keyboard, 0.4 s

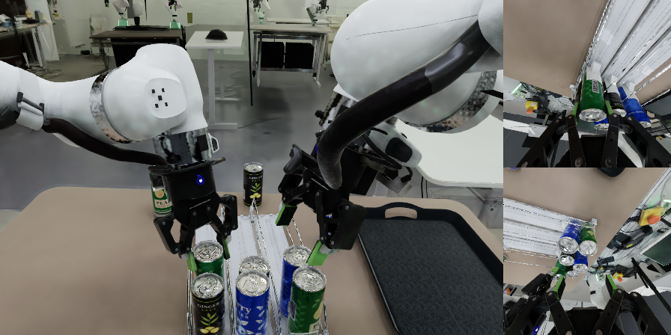R 71 341 404, -35 93 -16, 41 0 -91, 83. L -62 421 455, 22 93 -31, 82 0 57, 53. Camera 554, 1 47 88, 100 -2 0

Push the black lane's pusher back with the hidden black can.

R> d32 r36 w3 x1 L> d2 f5 s15 x40
